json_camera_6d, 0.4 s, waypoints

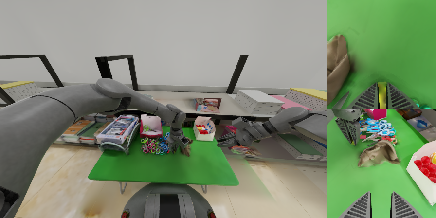R 357 217 586, -49 53 69, 51 -46 73, 33. L 77 318 688, 0 85 53, -80 32 -51, 13. Base. Camera 658, 0 -84 -54
{"right": {"position": [0.357, 0.217, 0.586], "rotation": [-0.706, -0.707, 0.042, 0.508, -0.464, 0.726], "gripper": 0.033}, "left": {"position": [0.077, 0.318, 0.688], "rotation": [0.599, 0.427, -0.677, -0.801, 0.321, -0.506], "gripper": 0.013}, "base": [0.000, 0.000, 0.000]}

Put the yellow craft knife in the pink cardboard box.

{"right": {"position": [0.357, 0.217, 0.586], "rotation": [-0.707, -0.706, 0.043, 0.508, -0.463, 0.726], "gripper": 0.034}, "left": {"position": [0.088, 0.325, 0.673], "rotation": [0.602, 0.428, -0.673, -0.798, 0.321, -0.510], "gripper": 0.000}, "base": [0.000, 0.000, 0.000]}
